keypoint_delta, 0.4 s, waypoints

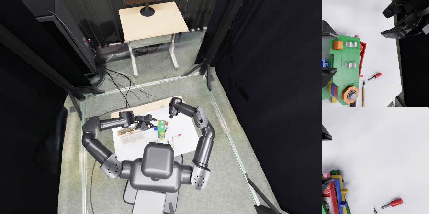R 123 1158 397, -11 98 -19, -25 -21 -95, 56. L -27 1158 314, 78 63 1, 1 0 -100, 48. Camera 1294, 2 92 38, 100 -2 0

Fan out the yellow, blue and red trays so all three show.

R500500500502501504499499496 L502502516513481496513481505
